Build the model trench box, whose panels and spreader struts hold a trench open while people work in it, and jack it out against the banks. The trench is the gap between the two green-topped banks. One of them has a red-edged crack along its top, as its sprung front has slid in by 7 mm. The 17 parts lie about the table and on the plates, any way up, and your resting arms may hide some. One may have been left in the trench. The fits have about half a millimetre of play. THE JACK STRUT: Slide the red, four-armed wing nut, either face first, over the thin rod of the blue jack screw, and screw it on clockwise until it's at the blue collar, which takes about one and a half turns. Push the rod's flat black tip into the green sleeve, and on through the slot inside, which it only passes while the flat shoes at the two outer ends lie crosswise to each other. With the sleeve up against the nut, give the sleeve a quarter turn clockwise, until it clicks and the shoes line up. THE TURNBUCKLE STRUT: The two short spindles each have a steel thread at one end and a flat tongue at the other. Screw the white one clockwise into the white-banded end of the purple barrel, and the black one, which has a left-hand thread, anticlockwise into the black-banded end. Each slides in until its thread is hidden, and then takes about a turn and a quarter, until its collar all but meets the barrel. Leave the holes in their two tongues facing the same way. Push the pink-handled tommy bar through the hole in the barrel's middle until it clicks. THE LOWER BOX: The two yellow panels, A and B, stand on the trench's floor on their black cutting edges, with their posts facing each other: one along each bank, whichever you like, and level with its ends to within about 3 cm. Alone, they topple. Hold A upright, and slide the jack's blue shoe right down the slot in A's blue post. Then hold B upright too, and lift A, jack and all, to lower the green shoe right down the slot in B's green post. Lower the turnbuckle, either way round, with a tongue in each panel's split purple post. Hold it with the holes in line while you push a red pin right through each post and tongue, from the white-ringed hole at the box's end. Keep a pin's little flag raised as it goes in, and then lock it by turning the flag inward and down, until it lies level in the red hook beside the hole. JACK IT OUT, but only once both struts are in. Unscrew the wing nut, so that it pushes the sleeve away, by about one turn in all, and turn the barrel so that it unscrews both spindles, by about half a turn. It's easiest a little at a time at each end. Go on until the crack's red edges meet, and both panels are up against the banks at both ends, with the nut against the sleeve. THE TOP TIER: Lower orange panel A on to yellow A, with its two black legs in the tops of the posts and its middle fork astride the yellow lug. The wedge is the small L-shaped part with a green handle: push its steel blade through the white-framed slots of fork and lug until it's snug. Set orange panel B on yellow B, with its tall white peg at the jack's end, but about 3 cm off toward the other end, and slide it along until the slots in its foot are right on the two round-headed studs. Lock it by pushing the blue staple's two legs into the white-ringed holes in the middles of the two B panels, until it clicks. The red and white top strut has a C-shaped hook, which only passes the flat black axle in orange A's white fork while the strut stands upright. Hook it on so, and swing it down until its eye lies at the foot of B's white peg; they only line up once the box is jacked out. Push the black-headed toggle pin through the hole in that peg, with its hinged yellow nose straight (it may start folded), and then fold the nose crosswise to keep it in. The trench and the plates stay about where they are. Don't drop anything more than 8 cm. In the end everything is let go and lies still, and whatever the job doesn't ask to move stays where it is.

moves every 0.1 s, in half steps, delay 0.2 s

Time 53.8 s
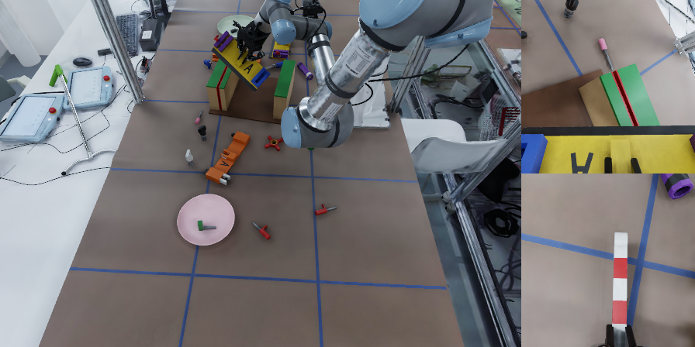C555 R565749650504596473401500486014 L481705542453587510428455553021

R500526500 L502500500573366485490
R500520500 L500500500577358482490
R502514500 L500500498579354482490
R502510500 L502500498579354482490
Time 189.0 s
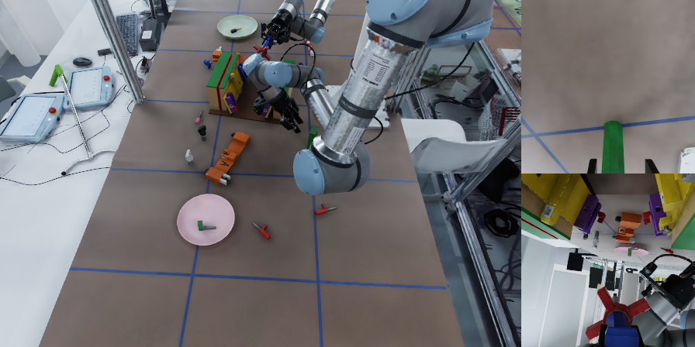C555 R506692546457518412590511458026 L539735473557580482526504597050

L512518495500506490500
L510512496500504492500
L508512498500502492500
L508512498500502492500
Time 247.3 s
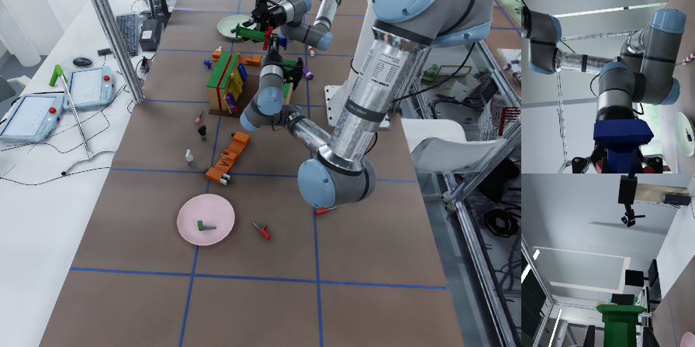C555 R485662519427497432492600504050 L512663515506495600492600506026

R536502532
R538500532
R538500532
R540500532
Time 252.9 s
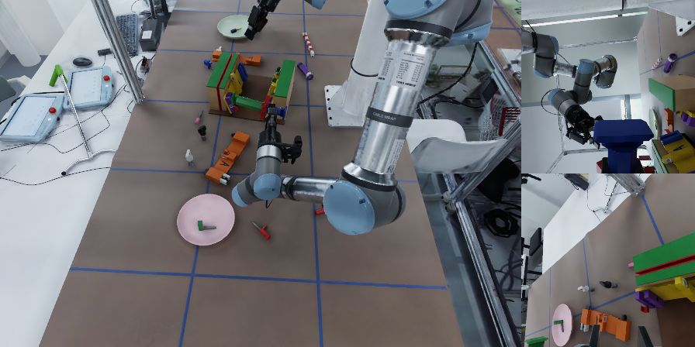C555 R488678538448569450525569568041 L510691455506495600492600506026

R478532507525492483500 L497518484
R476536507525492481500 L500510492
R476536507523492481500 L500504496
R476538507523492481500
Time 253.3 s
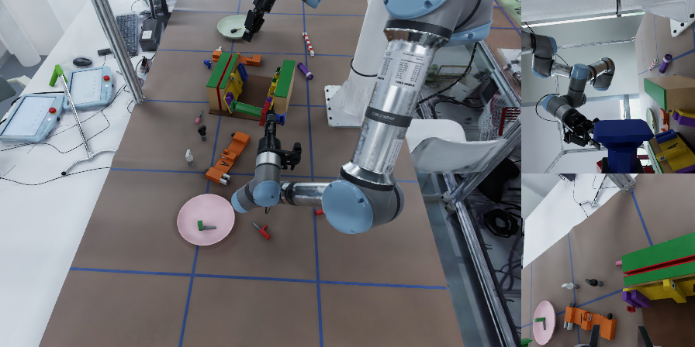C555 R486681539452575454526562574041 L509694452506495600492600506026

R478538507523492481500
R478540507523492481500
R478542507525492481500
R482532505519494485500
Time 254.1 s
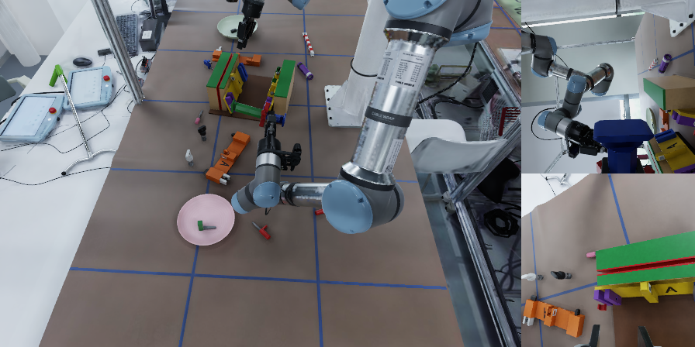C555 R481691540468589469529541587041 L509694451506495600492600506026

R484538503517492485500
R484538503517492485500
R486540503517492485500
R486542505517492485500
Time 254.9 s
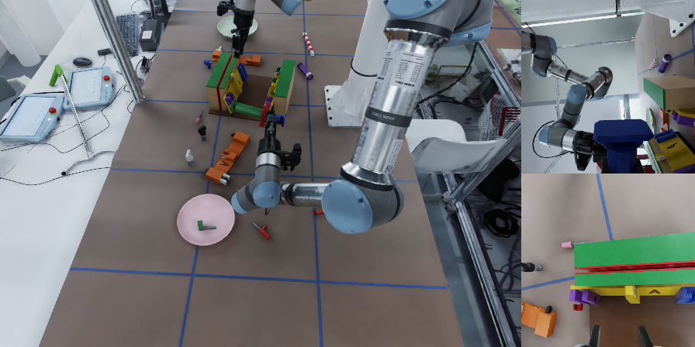C555 R477701542482596481527524593041 L509694451506495600492600506026

R490536502513494487500
R492538502513494487500
R492538502513494487500
R492536502511496487500
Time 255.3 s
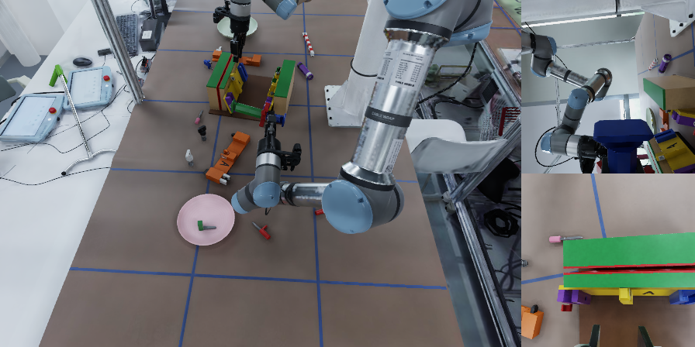C555 R476706542488598486526516595041 L509694451506495600492600506026

R494534502512496489500
R494530502510496490500
R494526500510496492500
R496520500506496494500
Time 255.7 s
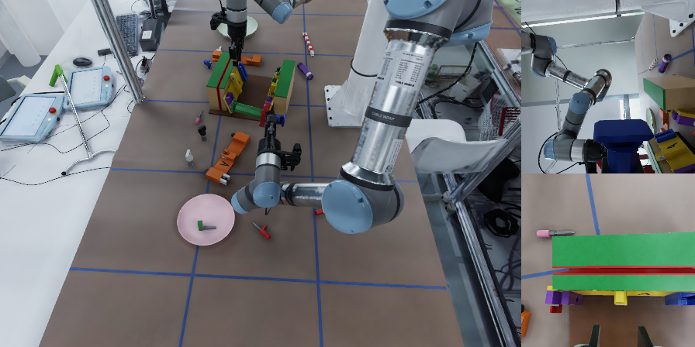C555 R475710543493599491525510596041 L509694451506495600492600506026

R496518500506498494500
R498518500506498494500
R498516500506498496500
R498516500504498496500
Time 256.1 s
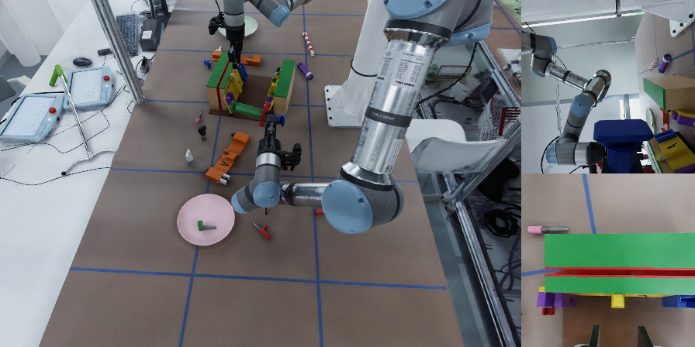C555 R475713543496600495524506597041 L509694451506495600492600506026

R498516498504498496500
R500514498504498496500
R500514498504498496500
R502512498
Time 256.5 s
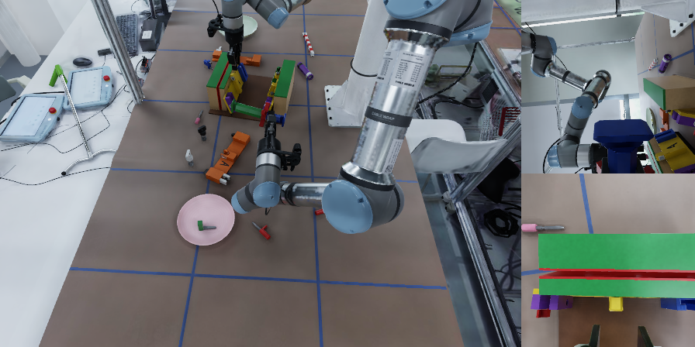C555 R474715543498600497523504597041 L509694451506495600492600506026

R502512498502498496500
R502510498
R502510496502498496500
R502508496
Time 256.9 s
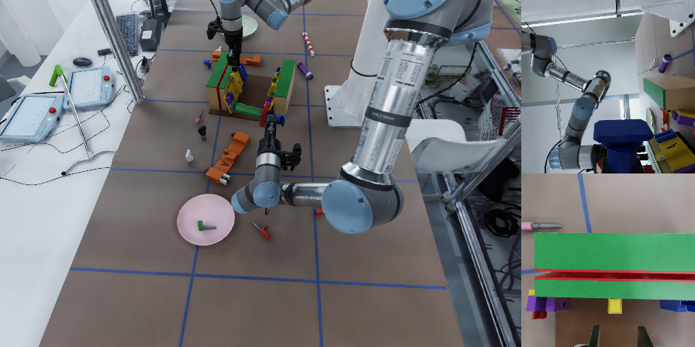C555 R474717543499600498523502597041 L509694451506495600492600506026

R500508496
R500508498502498498500
R500508498
R502508498504498498500
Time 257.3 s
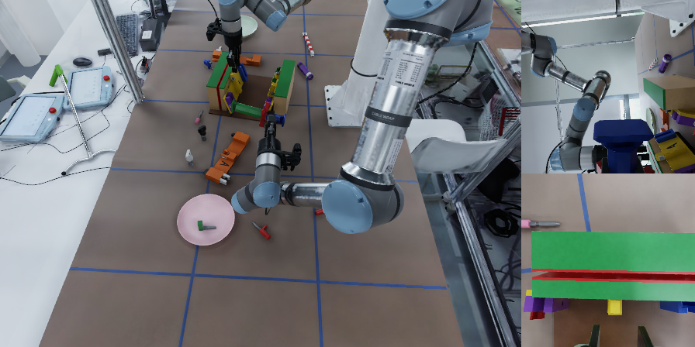C555 R474718543501600498522501598041 L509694451506495600492600506026

R502508498
R502508496
R502508496502498496500
R502506496
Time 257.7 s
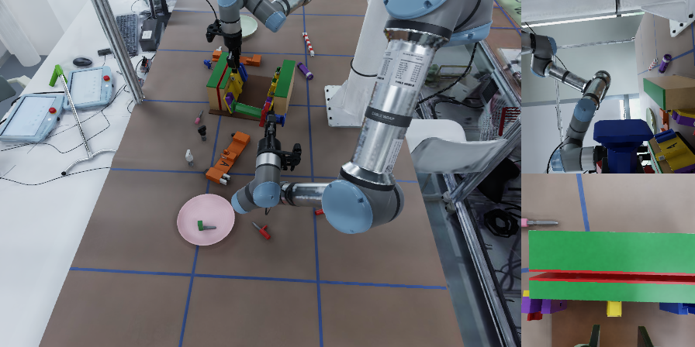C555 R474719544501600500522500598041 L509694451506495600492600506026

R502504496
hold
hold
hold
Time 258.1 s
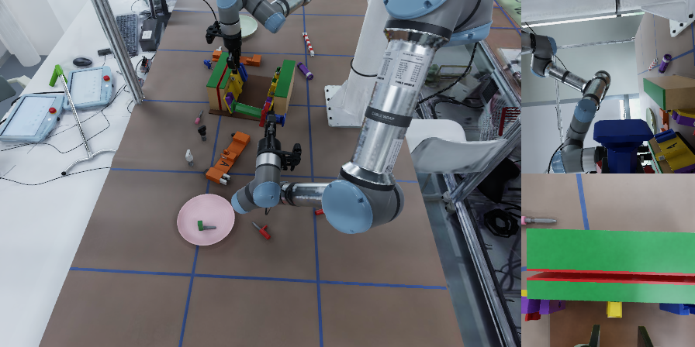C555 R474720543503600500521499598041 L509694451506495600492600506026

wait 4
R498512502
R498524500
R498536500
R500542500
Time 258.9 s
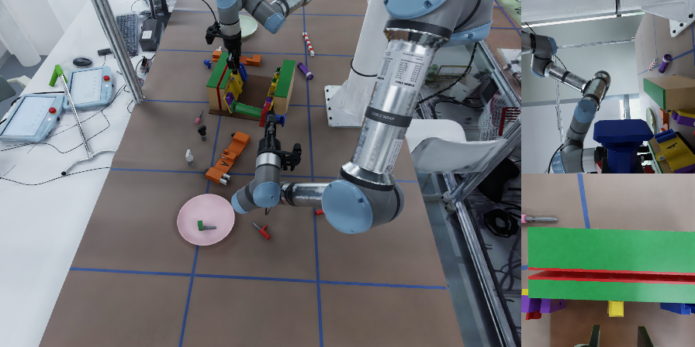C555 R474720543503600500521499598041 L509694451506495600492600506026

R504546500
R504540502
R504538502
R502536502
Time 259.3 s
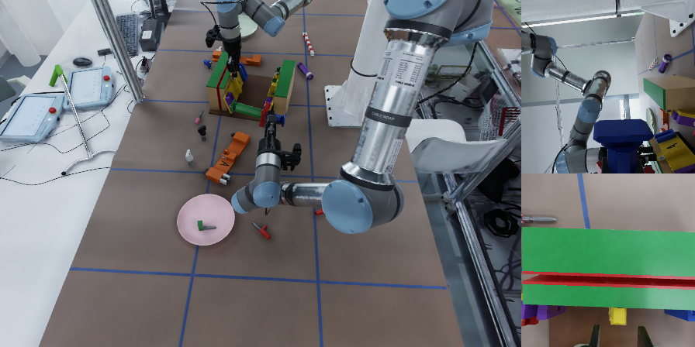C555 R474723543503600500521499598041 L509694451506495600492600506026

R502534502
R502532502500500498500
R502530502
R502528502
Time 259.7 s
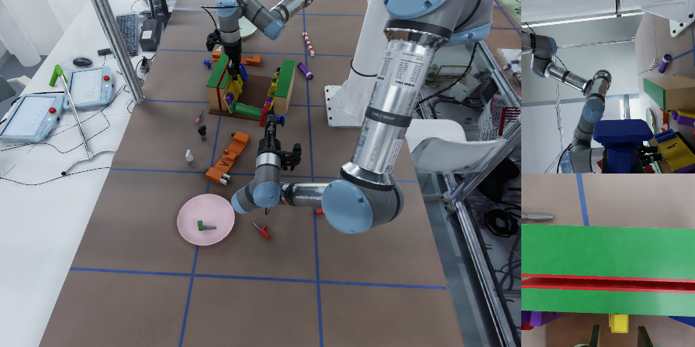C555 R474727542503600500521499598041 L509694451506495600492600506026

R504526502
R504524502
R504520502
R504520502
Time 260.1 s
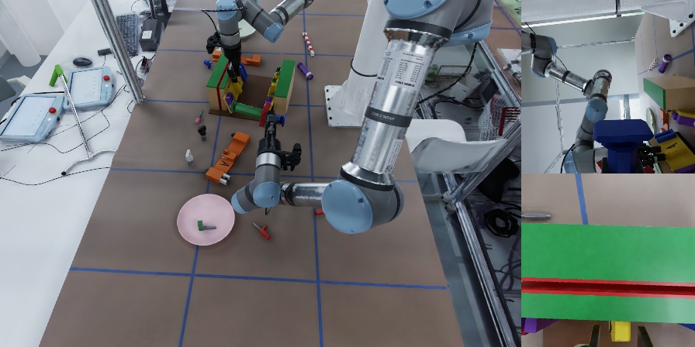C555 R473730542503600500521499598041 L509694451506495600492600506026

R502518502
R502518502
R502516502
R502516502
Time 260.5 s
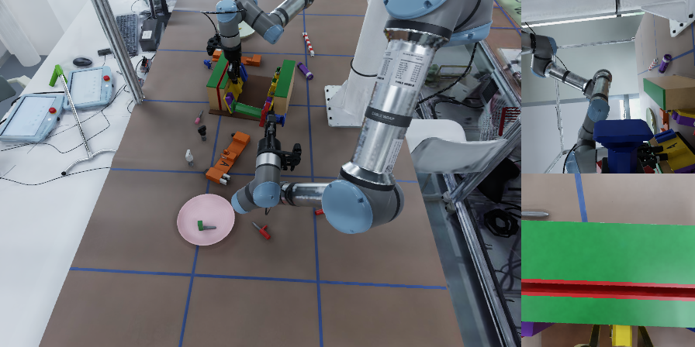C555 R474732542504600500521499598041 L509694451506495600492600506026

R502514502
R504514502
R504514502
R504512502
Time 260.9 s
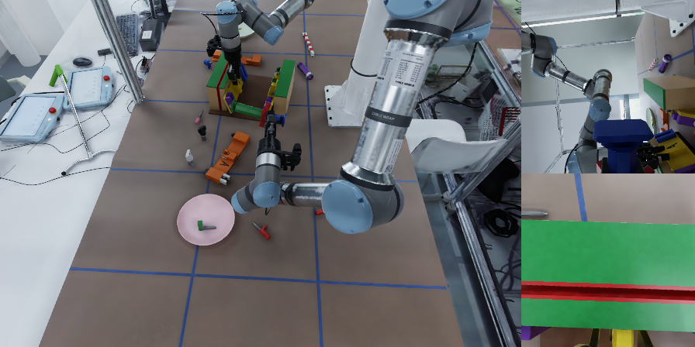C555 R473733542504600500521499598041 L509694451506495600492600506026

R502512502
R502512502
R502514502500500498500
R502514502
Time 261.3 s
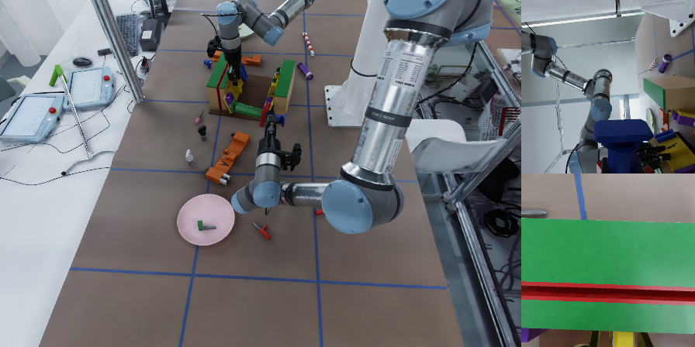C555 R474734542504600500521499598041 L509694451506495600492600506026

R504512502
R504510500
R504510500
R504508500498500500460
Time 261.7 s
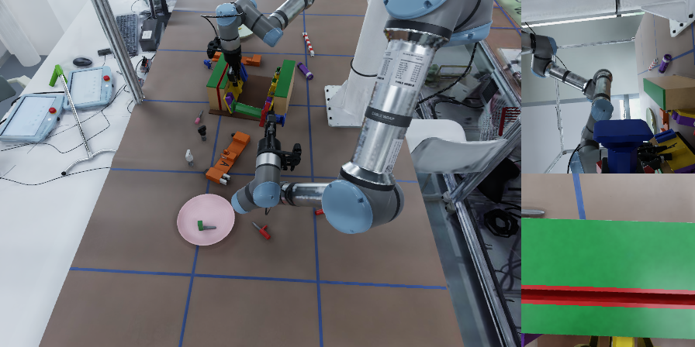C555 R473735542504600500521499598041 L509694451506495600492600506026

R504508500498500500460
R502506502500500500460
R504506502
R502504502500500500471
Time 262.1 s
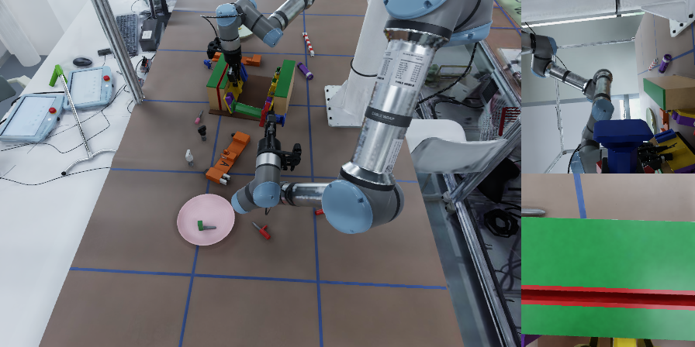C555 R473736542504600499521500598035 L509694451506495600492600506026

R502500502500500500479
R504494506500500500479
R502496504500500500479
R502496502
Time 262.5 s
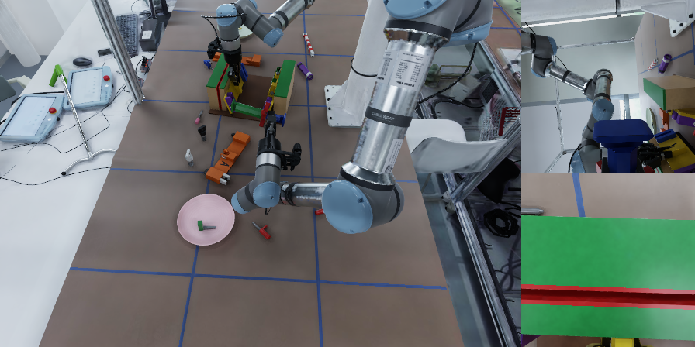C555 R474736543504600499521500598021 L509694451506495600492600506026

R500496502
hold
hold
hold
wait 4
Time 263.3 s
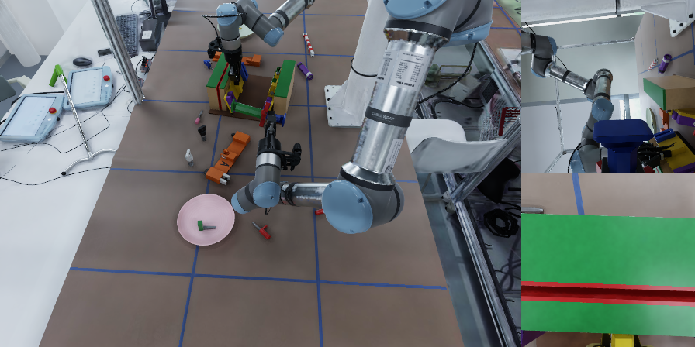C555 R474735543504600499521500598021 L509694451506495600492600506026

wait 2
R504494500 L499496512500490500490
R506486498 L497492522500482498490
R506486498 L499490524500480498490
R508476498 L499490530500480498490
R510468498 L500488534500480498490
R512462497 L498486538500478498490
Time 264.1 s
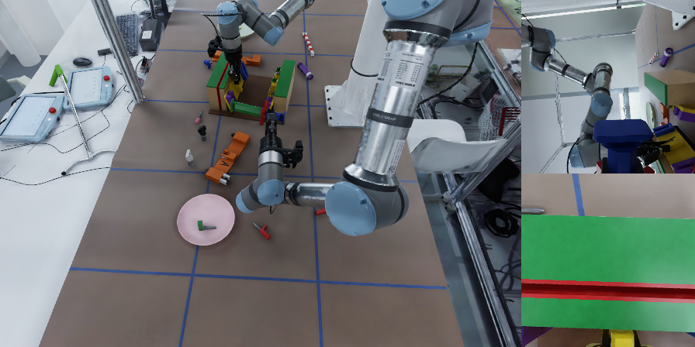C555 R474734543504600499521500598021 L509694453500495600492600505026

R512456497 L498486540498478498490
R514454497 L498486542498478498490
R512458497 L500488538498480498490
R512458497 L500488538500482498490
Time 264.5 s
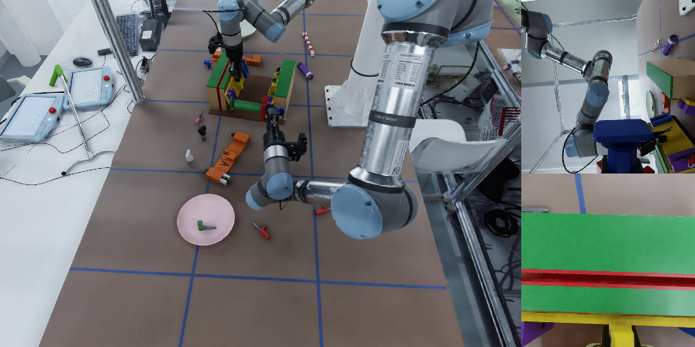C555 R476730543504600499521500598021 L508692458491495599493600505026

R510456498 L500488538500482498490
R510454498 L500488538500484498490
R508452496 L500488538500484498490
R508450494 L500488538500484498490
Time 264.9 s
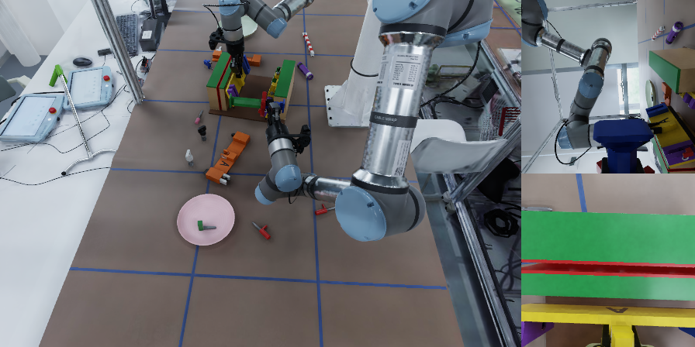C555 R477725543504600500521499598021 L508690462483495598493600504026

R508448494 L500488540500484498490
R508446494 L500488540500484498490
R508452494 L500490536500484498490
R508452494 L500490538500484498490
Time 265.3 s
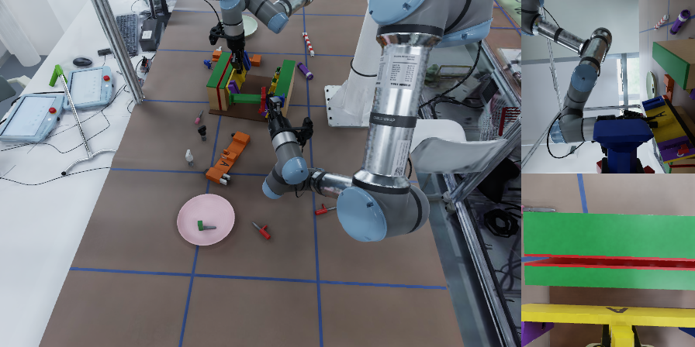C555 R478720543504600500521499598021 L508689466477495597494600503026

R508450494 L500490538500484498490
R506450494 L500490540500484498490
R506448494 L500490542498484498490
R506448494 L500490544498484498490
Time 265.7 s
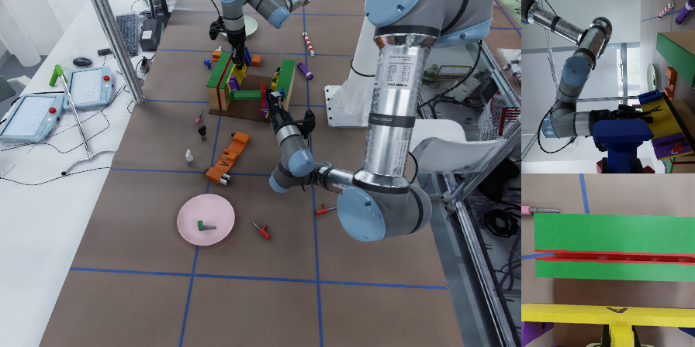C555 R479714542504600500521499598021 L507688472470496595494600503026

R506446494 L500488544498484498490
R506446494 L500488544500484498490
R504452494 L500490540500486498490
R504462494500502500490 L500490542500486498490
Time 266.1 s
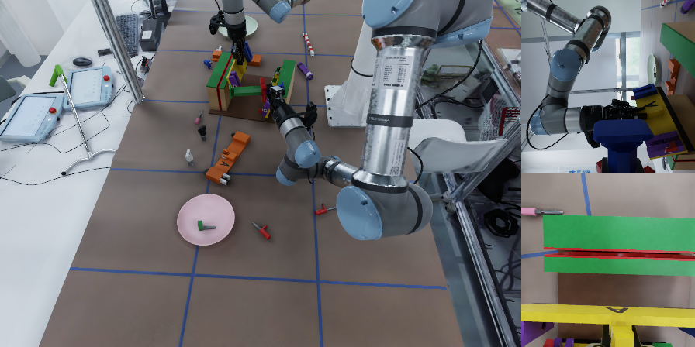C555 R480708542504600500521499598021 L507686477463496593495600502026

R506472494500504498490 L500490544500484498490
R506480494502508498490 L500490546500484498490
R506486494502510498490 L500490548500482498490
R506488494502510498490 L500492550500482498490
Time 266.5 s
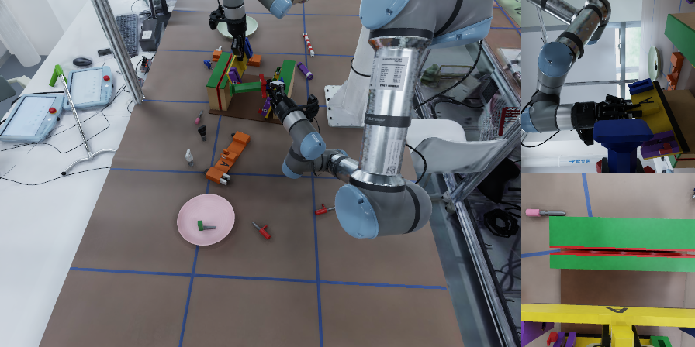C555 R480704542505600500521499598021 L507686481458497591496600501026

R506488496502510498490 L500492550500482498490
R506490496502510498490 L500492548500484498490
R508488494502512498490 L498492548500482498490
R510488494502514498490 L498494550500482498490
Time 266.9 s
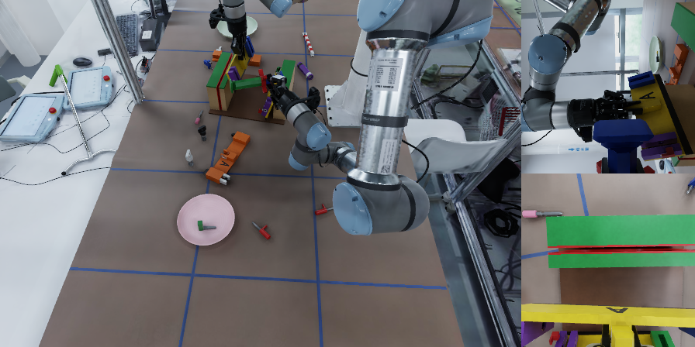C555 R481702542506600501526498597021 L507685487450497587496600501026

R512488491504516498490 L498494550500480498490
R512488491504518498490 L500496550500480498490
R514488489504518498490 L500496550500480498490
R516488489504518498490 L500496550502480498490
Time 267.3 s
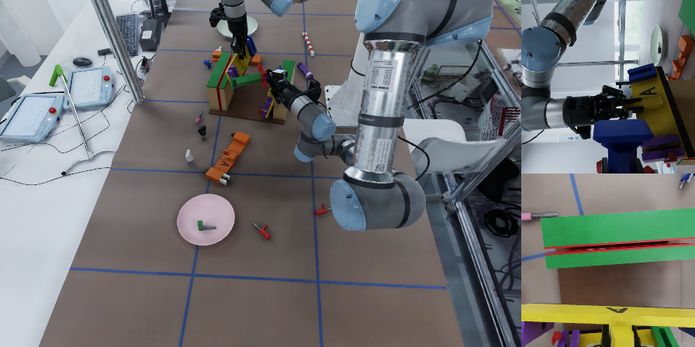C555 R482702542507600501530497595021 L506684492445498583497600501026

R514490489504514498490 L500496540502484498490
R516492489504516498490 L500500540502484498490
R518492489504518498490 L500502540500482498490
R520492489506520498490 L500506544500480498490
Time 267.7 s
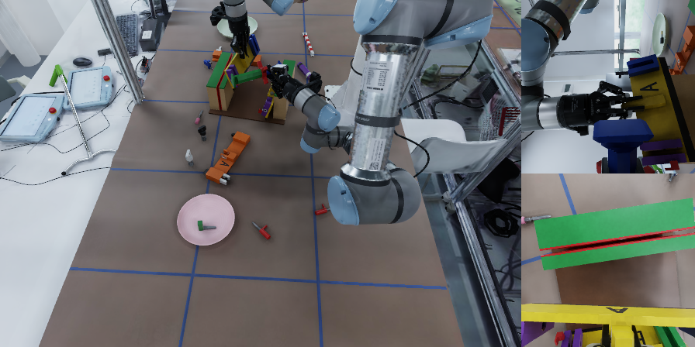C555 R483700541508600503537495593021 L506684498438498578498600500026

R522490489506522498490 L500508546500476498490
R521490487506522498490 L500510546500476498490
R525490485508526496490 L500516544500474498490
R529492485508530496490 L500518542500474498490
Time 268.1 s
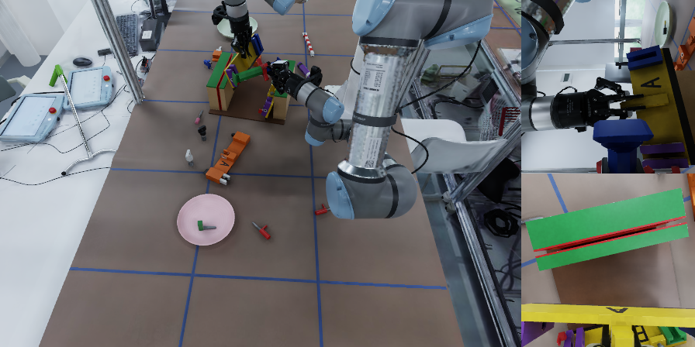C555 R485699541509599504546492589021 L506684503431498572499600501026

R531492483510532496490 L500520538500474498490
R533494482510534496490 L501516528500480498490
R533496482510534496490 L501512518500486498490
R533498484510534498490 L502508510500492498490
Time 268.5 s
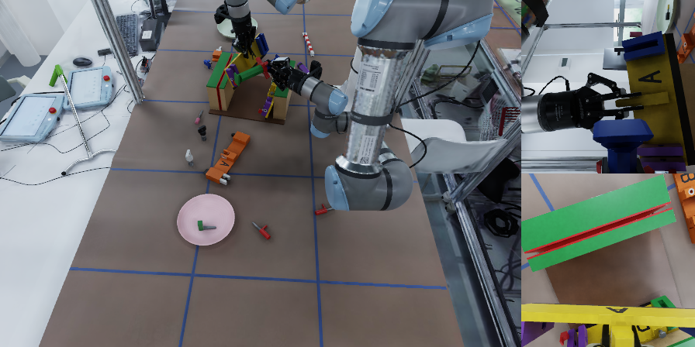C555 R487699540511599506554489583021 L505685508424499565499600501026

R529500487510530498490 L502506506
R527502487510528498490 L502504504
R525502487510526498490 L502502504
R523502487508524498490
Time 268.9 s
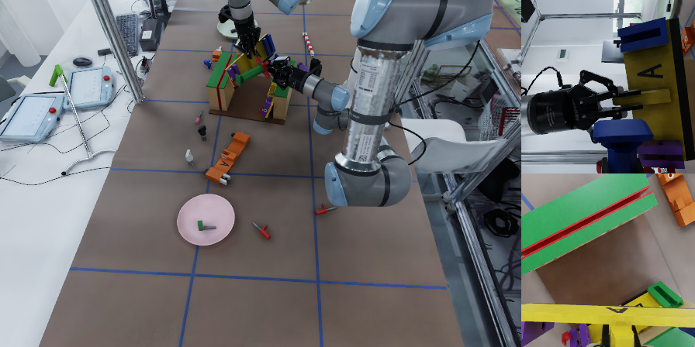C555 R491698538514599509566484573021 L505687510420499561500600501026

R522504489508522498490
R520504489508520498490
R516502491506516500490
R514504491506516500490
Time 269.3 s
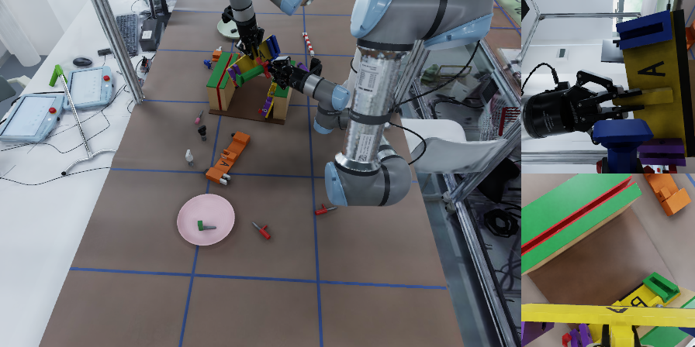C555 R494698537516598511573481566021 L506687510420500560500600501026

R512504491506514500490
R512504491506514500490
R512504491506514500490
R512504491504514500490
